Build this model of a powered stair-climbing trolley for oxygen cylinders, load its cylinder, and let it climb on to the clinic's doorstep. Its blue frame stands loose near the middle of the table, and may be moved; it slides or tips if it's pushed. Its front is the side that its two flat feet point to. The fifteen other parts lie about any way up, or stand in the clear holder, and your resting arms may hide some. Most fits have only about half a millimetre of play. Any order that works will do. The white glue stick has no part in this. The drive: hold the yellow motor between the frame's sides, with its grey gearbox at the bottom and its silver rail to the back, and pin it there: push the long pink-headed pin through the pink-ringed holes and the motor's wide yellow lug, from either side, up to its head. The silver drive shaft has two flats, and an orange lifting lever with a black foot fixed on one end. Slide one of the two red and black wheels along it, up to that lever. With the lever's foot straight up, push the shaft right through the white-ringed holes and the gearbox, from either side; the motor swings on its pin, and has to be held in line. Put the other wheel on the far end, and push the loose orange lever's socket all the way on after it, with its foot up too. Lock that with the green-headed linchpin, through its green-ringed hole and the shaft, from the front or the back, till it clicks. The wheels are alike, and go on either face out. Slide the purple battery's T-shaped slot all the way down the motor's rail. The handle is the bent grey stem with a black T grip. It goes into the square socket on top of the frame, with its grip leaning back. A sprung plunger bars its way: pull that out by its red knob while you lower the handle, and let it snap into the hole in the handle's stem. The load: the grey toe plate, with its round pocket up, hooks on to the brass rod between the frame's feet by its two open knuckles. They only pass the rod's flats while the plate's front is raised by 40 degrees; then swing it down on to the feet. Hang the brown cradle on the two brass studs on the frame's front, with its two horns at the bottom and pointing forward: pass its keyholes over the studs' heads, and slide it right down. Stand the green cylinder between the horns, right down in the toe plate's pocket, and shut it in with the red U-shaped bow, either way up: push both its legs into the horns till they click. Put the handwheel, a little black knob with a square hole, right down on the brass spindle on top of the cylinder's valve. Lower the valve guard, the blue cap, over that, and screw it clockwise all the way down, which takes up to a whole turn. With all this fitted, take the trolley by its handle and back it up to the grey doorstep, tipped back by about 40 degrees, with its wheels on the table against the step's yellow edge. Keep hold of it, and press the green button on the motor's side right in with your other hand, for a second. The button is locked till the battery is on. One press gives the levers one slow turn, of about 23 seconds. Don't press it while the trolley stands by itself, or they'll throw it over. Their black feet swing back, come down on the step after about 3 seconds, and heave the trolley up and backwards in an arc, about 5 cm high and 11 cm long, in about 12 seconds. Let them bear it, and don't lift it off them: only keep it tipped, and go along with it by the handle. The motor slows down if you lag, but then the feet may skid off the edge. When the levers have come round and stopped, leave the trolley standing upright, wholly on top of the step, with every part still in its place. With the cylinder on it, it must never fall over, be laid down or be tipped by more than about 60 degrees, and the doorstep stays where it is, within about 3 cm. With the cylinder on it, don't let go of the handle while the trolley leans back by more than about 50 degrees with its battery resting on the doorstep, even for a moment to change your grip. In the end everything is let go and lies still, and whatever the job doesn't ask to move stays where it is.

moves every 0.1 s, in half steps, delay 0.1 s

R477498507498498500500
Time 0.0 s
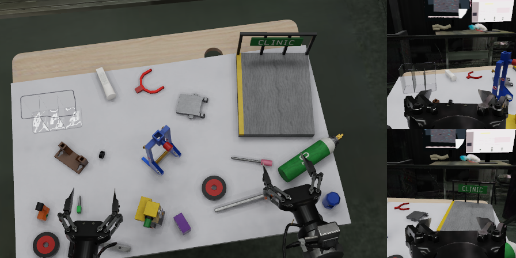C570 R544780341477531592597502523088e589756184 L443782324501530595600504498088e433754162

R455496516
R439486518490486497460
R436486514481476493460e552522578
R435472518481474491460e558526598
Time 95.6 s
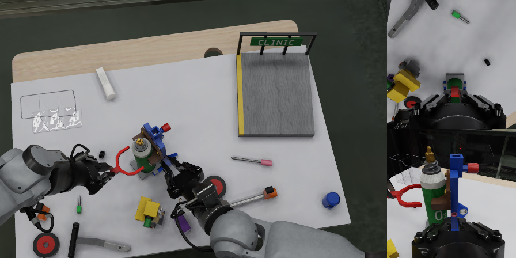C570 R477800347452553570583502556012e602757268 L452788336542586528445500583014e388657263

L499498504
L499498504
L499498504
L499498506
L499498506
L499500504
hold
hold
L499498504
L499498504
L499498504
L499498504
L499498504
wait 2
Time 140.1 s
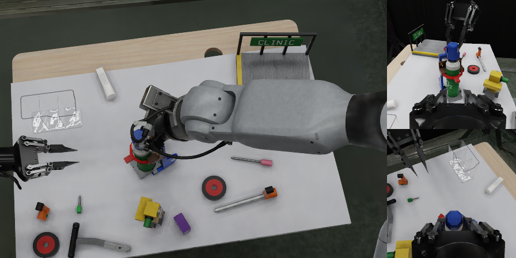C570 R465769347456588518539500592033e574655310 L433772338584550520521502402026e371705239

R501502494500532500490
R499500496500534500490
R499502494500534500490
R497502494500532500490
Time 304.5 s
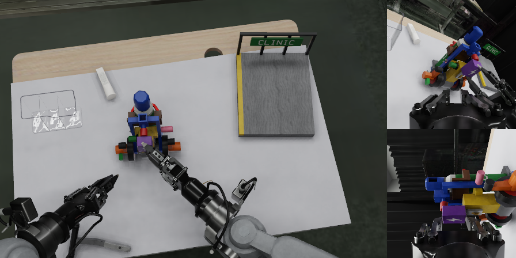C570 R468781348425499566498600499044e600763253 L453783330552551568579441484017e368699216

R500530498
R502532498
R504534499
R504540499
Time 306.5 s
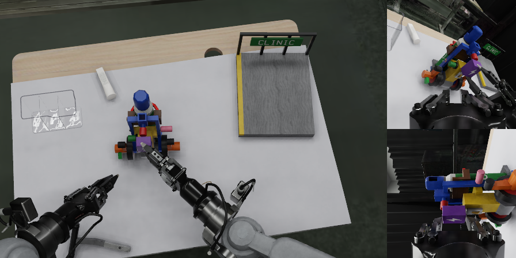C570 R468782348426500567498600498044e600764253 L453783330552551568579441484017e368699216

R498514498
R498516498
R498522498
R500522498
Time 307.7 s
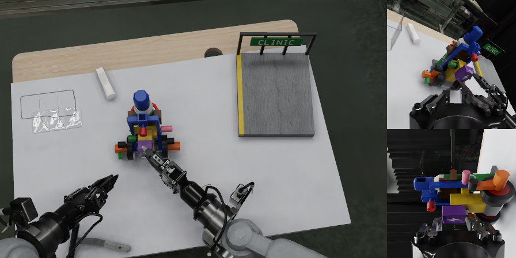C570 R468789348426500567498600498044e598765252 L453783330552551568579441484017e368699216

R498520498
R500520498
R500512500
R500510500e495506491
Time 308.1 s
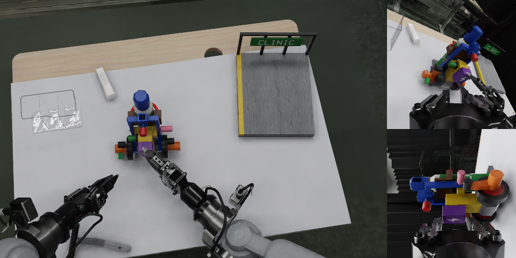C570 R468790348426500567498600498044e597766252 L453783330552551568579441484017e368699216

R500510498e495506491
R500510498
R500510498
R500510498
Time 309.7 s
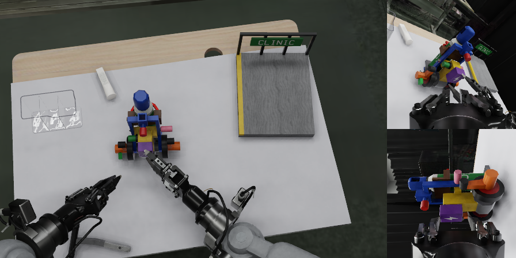C570 R471793345425501567499600497054e601764250 L454782327561544566573437474017e368699215

R543478483490482481500 L448528449516514484513
R528468500496486487500 L459530460511506491509
R520466503497488492500 L459534460510498499500
R523480495492486487500 L460524452516496498500
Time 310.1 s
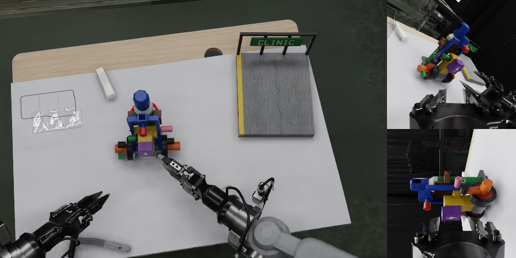C570 R478791342419514557510599490054e613755251 L447784320568531567566436462030e368697213

R532474502494486483500 L452538439514496498500
R516476502497490492500 L469528460508498499500
R516476504497490492500 L467530463507494509500
R524478503492484485500e526466514 L459526456512490516500
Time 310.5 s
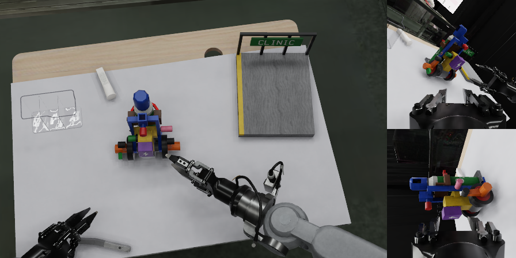C570 R482789341417525549521597486054e619747255 L439788311566524571568441457030e368696211

R529470510494484485500e526462516 L459534446508488515500
R532462514494482483500 L462534449505490523500
R535466513491480479500 L464532451502492529500
R526466520498488488500 L478518469500496518500
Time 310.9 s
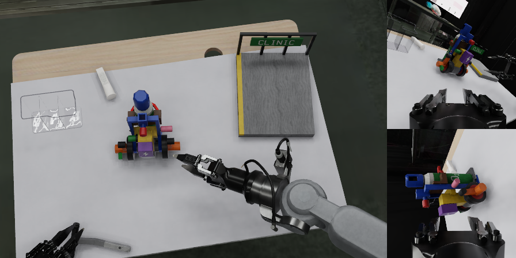C570 R489785343415540535536591482054e624740259 L430795302555530578580456460030e368692209

R520470513496486487500 L485516478495500520500
R525478507490482483500 L482518482495502526500
R527470524496488485500 L484510484495500520500
R514484516499494494500 L489510490498500512500
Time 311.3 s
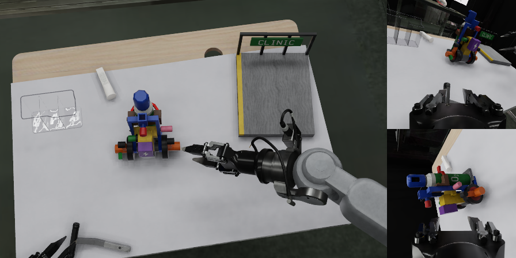C570 R493780344417550524547586482054e626734264 L427799297550541576586467462030e369688206

R505494507 L491514493499502510500
R503498504 L489516492497502508500
R502498502 L487514494497500506500
L486514496499500506500
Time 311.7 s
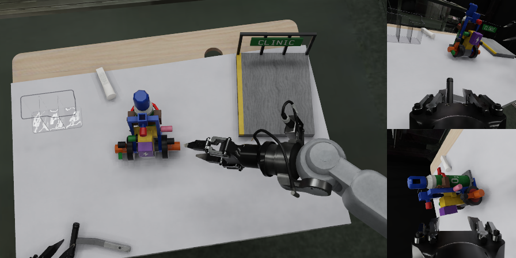C570 R494779345417550523547586482054e626733266 L425801296548544575587471461030e369687206

L489516494499500506500
L489516492497500506500
L493512493
L496506497
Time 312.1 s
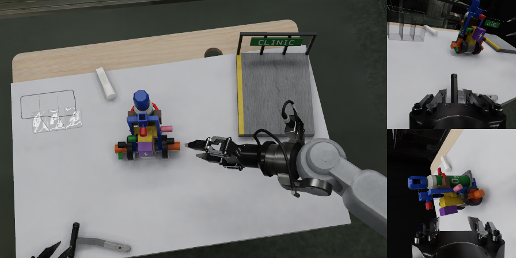C570 R494779345417550523547586482054e626733266 L424803295547546575588473461030e369687206

Re503490504 L496504497
Re503490504 L498504498
L498504498
L498504498
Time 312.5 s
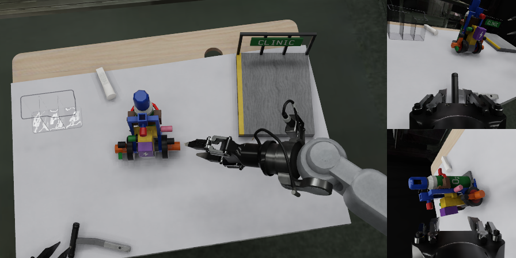C570 R494779345417550523547586483054e626732266 L423803295547547575588473461030e369687206

L498504498
L498504498
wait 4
L509506511500500502500
L515512522
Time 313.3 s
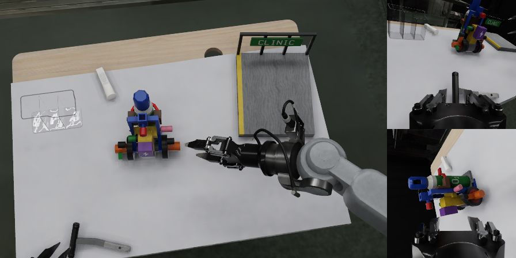C570 R494779345417550523547586483054e626732266 L423804295546548575589474462030e369687206

L515504520
L513502520
L511506522500498502500
L513506522
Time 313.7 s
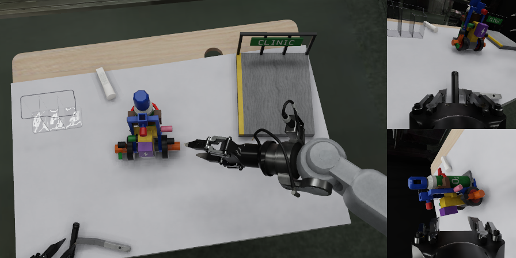C570 R494779345417550523547586483054e626732266 L426807299545549575589474462030e369690208

L512500516
L508500513
L506500515
L506502517
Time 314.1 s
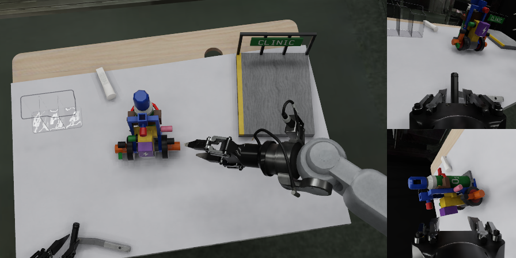C570 R494779345417550523547586483054e626732266 L428808301546548575589474462030e368693209

L508504517
L506502513
L503498508502500500471
L499498506502500500470
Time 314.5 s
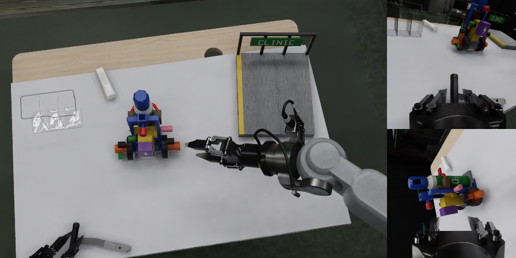C570 R494779345417550523547586483054e626732266 L429808303546548575589474462020e368695210

L499498506500500500481
L497500504500500502482
L498498502500500502482
hold
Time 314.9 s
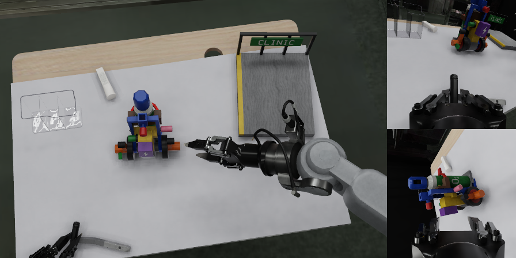C570 R494779345417550523547586483055e626732266 L429808303546548575589475462019e368695210

hold
hold
hold
hold
hold
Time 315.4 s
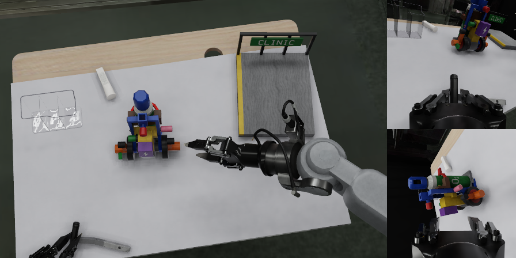C570 R494779345417550523547586483055e626732266 L429808303545548575589475462019e368694210

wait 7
L500500500500500500514
L500500500500500500512
L500500500500500498510
hold
hold
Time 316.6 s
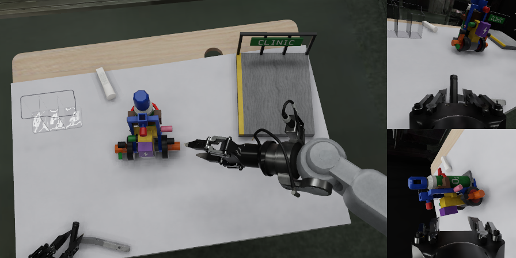C570 R494779345417550523547586483055e626732266 L429808303545548575589475462030e368694210

hold
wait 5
L492492487
L485486476
L484486472
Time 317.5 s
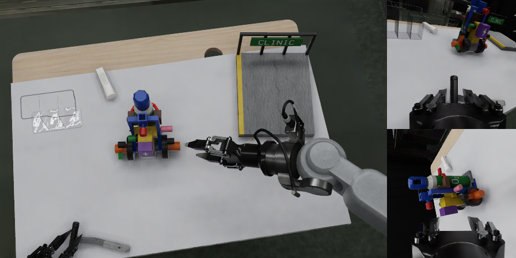C570 R494779345417550523547586482055e626732266 L427807301545548575589475462030e368693209

L491488475
L492490481
L494492483
L494492485
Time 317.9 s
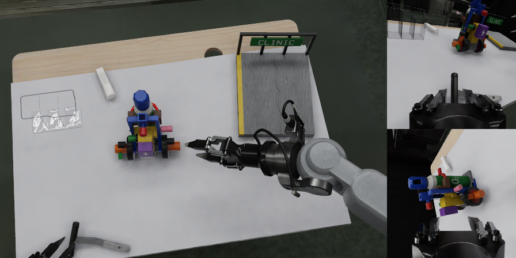C570 R494779345417550523547586482055e626732266 L425805298545548575589475462030e369689207

L496492485
L496492487
L496492487
L497496492
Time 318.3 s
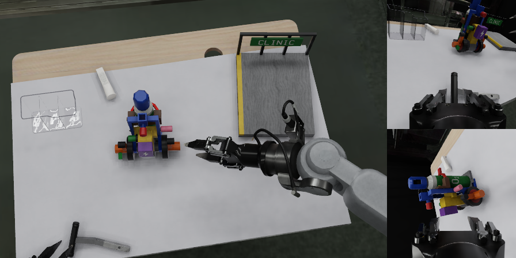C570 R494779345417550523547586482055e626732266 L424803296546548575589475462030e369687206

L501500494
hold
hold
hold
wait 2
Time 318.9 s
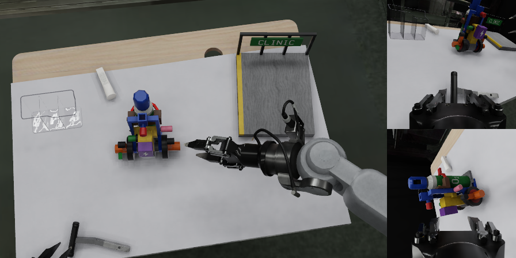C570 R494779345417550523547586482055e626732266 L424803295546548575589474462030e369686206

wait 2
L506506513
L513514526500504500500
L511508524
L503506525
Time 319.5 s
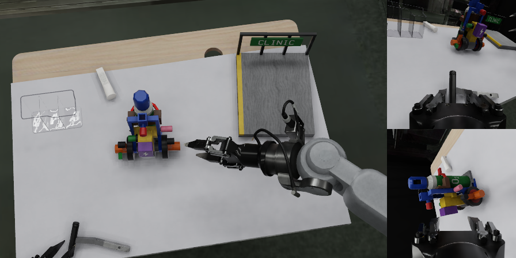C570 R494779345417550523547586482055e626732266 L426805298547548574588474461030e369689207

L505510521
L509508523500502498500
L504506517
L502504518
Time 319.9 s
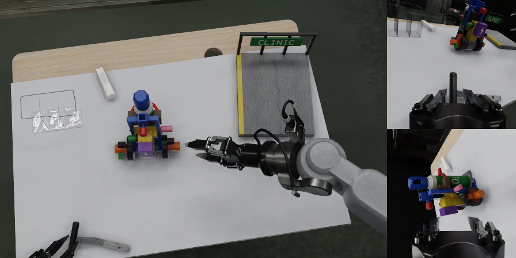C570 R494779345417550523547586482055e626732266 L427807300548548573588473460030e368692208

L504506517
L506504517
L504506517
L504504517
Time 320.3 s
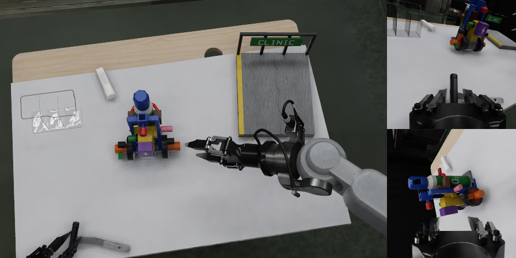C570 R494779345417550523547586482055e626732266 L429808302548548573588473460030e368694209

L500502512502500502470
L497500508502500502470
L499498504500502500481
L497500504500500500483
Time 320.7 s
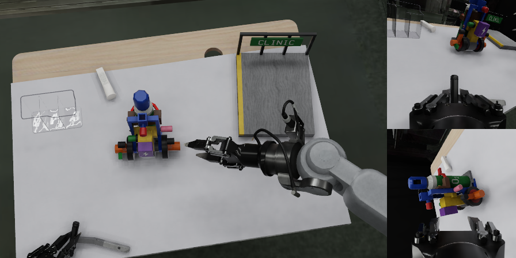C570 R494779345417550523547586482055e626732266 L429808303548548573588473460018e368695210

L496502503500500500484
L496502503500500500484
L496502503
L496502503
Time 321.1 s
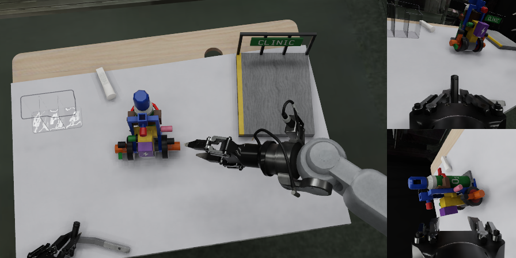C570 R494779345417550523547586482055e626732266 L429808304549548573587473460017e368695210

L496502503
L496502503
L496502501
hold
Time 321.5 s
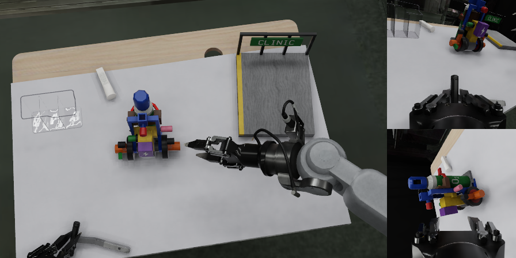C570 R494779345417550523547586482055e625733266 L429808304549548573587473459017e368695210

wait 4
R481498510507508511500 L503492508502500502490
R461496517513514522500 L508484513504502503490
R449502507512512530474 L523470527513512508490
R446504509512512532474 L531460540522520513490
R452508510508510529482 L532448549522520513490
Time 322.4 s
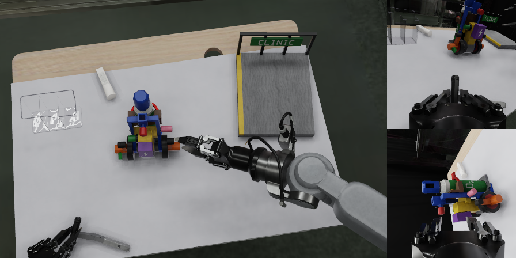C570 R485777349412530536527596489033e622740263 L431804308551545573586483452016e368695210

R459506507507508525500 L530442550520518515490
R468506512507508521500 L528440546519514513490
R467506508507508521500 L529436542515514510490
R466504510507508521500 L529436540515514512490
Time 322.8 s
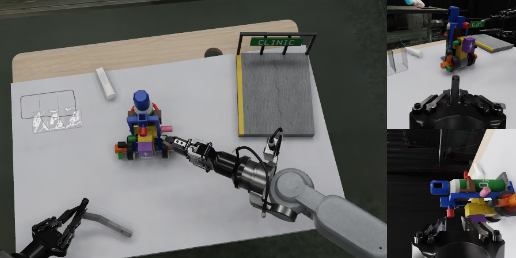C570 R477776351410511542509599494029e614750261 L435795317554543573581497442016e368695210

R464504509507506521500 L528428544517514512490
R481506508504504513500e467532490 L523452525509508505490
R496510501e485516490 L523452525509508507490
R503502504 L526446530511510511490
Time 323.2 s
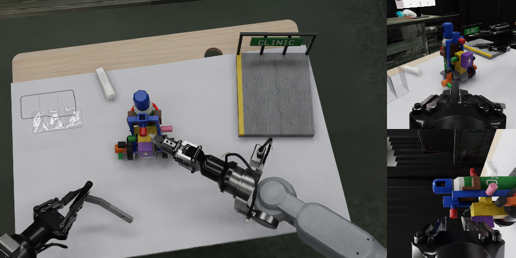C570 R473777352411501545500600497029e608756260 L438787324555543572577507437016e368693210

L531426542517512512490
L523452525511508508490
L523452523509508509490
L527446528510510513490
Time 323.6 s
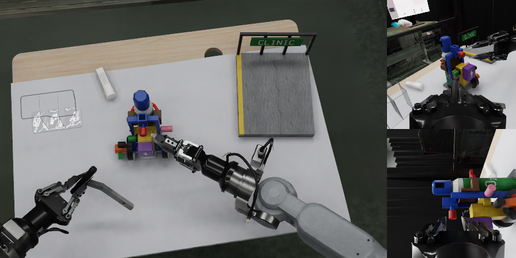C570 R473777352411501545499600497029e608756259 L440778330555543572573518434016e368693210

L533424539516512514490
L525452522509508507490
L527452522511510508490
L531446528512510514490
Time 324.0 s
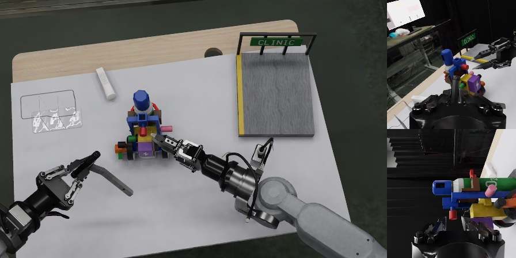C570 R473777352411501545499600498029e608756259 L443768336555542572567529432016e368693211

L535428537516512516490
L530450520511508508490
L528454520511508510490
L533448527512510516490
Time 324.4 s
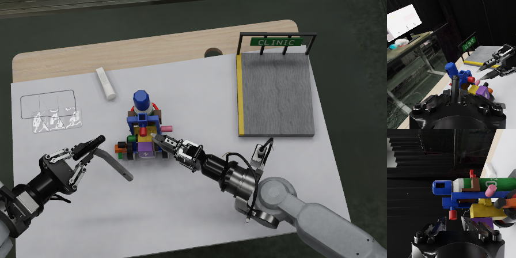C570 R473777352411501545499600498029e608756259 L446759342554542573561541432016e368695213

L538432531516512516490
L540434530518512518490
L542436532519512521490e501528526
L539446523516510516490e501526522
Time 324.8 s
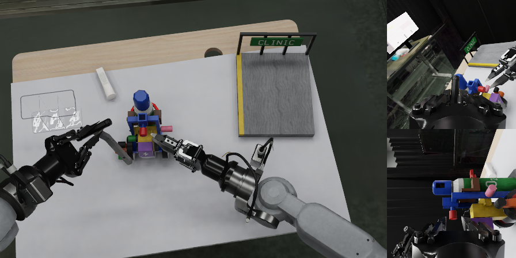C570 R473777352411501545499600498029e608756259 L452747350552542574549557434016e368698218

L538452519518510517490
L543452522521512525490
L552448521525512525490
L552452517525512525490
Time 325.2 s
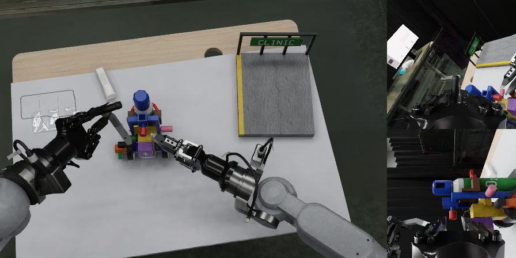C570 R473777352411501545499600498029e608756259 L457739356550539577535573441015e369702224

L549468511525512525490
L552476507525512525490
L535490497512508514490
L535494493513508512490
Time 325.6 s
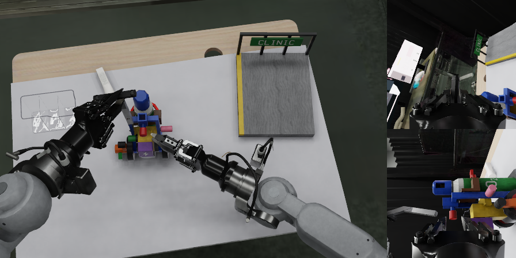C570 R473777352411501545499600498029e608756259 L464734359548536580519585451015e370705230

L533498494518506518490
L538502491514508514490
L532504488511508510490
L524506489511506510490
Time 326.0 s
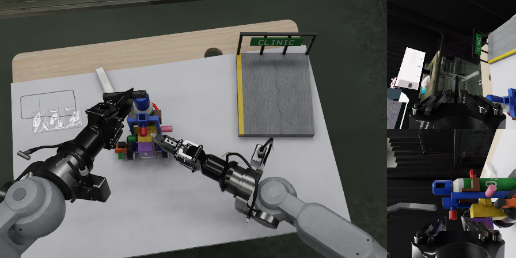C570 R473777352411501545499600498029e608756259 L468734359547532583508591460015e370707233

L526508487509506509490
L524510487507504507490
L524508487507504507490
L524510487507506507490
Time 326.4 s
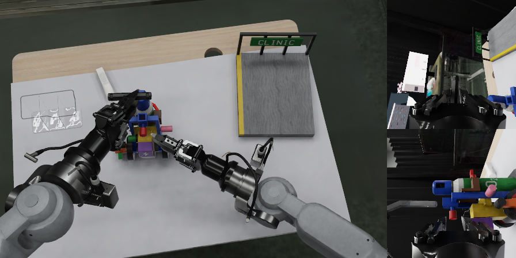C570 R473777352411501545499600498029e608756259 L470736358546529584502594466015e371708234

L517504490503504504490
L513504492
L511498491
L511498491
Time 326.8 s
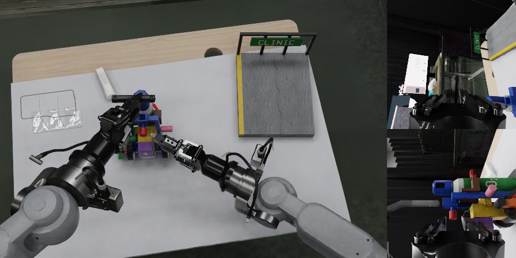C570 R473777352411501545499600498029e608756259 L472737358546529584500595467015e371708235

L509498493
L509498493
L509498493
L509498493
L509498493
L509498493
L507498495
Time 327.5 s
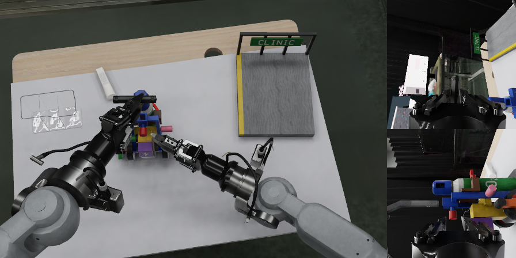C570 R473777352411501545499600498029e608756259 L472737357546529584500595467015e371708235

L503500496
L502500498
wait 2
L500504500501500494490
L500510498501500490490
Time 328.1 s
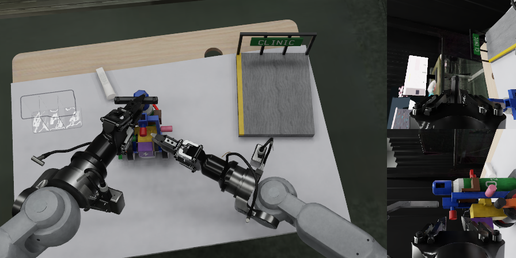C570 R473777352411501545499600498029e608756259 L473736357548527584501595469015e371708234

L496520499499498494490
L494522501
L496516501
L498514502
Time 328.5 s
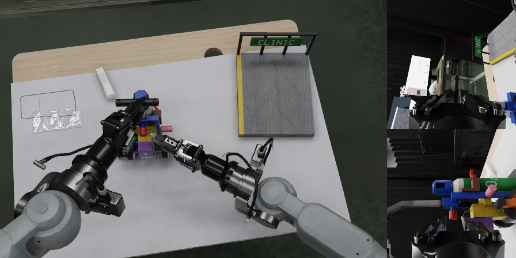C570 R473777352411501545499600498029e608756259 L473739357548526584504595468015e371709234

L500514502
L500516502
L498518500
L498524500
